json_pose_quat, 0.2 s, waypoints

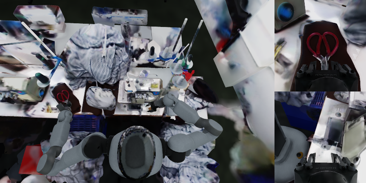R 317 -83 49, -8 55 -83, 97 24 7, 43. L 348 685 34, 56 42 -71, 60 -80 0, 42. Camera 29 3 1348, 33 1 -94, 5 -100 1
{"right": {"position": [0.317, -0.083, 0.049], "rotation": [0.206, -0.580, -0.761, -0.203], "gripper": 0.043}, "left": {"position": [0.348, 0.685, 0.034], "rotation": [0.121, -0.879, -0.292, -0.358], "gripper": 0.042}}

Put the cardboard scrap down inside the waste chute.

{"right": {"position": [0.324, -0.108, 0.046], "rotation": [0.205, -0.560, -0.783, -0.176], "gripper": 0.044}, "left": {"position": [0.335, 0.671, 0.062], "rotation": [0.119, -0.879, -0.292, -0.358]}}
